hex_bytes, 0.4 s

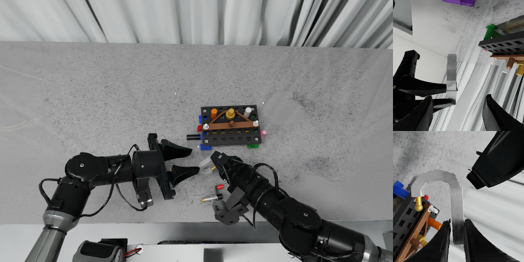R 50 557 155, -57 48 67, -50 -85 18, 11. L -14 562 148, 90 41 16, -33 38 87, 48. Camera 740, 0 93 37, 100 0 0

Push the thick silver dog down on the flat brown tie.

800800800800800800FFF8058038007FD80880C877
